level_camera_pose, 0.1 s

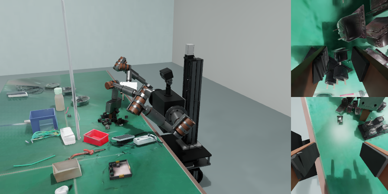R -146 757 2017, -2 81 -59, -100 -2 1, 72. L -262 840 1851, -15 99 8, -50 0 -87, 39. Base. Camera 864, 0 34 94, 100 0 0
R464689754498581441400498501072 L435710713485599508450500413039 B500500500

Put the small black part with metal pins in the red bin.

L435710713485599508450499413033
